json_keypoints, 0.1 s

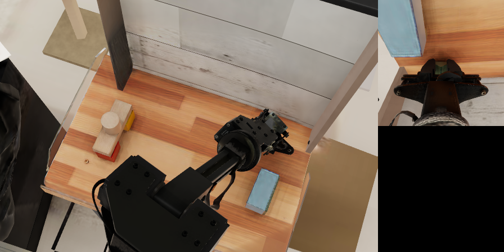R 361 -112 21, 34 -5 -94, 10 100 -2, 22. Camera 69 -92 782, 34 12 -93, 34 -94 0
{"arm": {"points": [320.0, -106.4, 133.9, 359.1, -133.4, 21.7, 363.3, -91.3, 21.0]}}

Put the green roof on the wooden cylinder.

{"arm": {"points": [315.8, -102.8, 135.6, 352.1, -135.9, 22.3, 357.2, -78.3, 21.9]}}
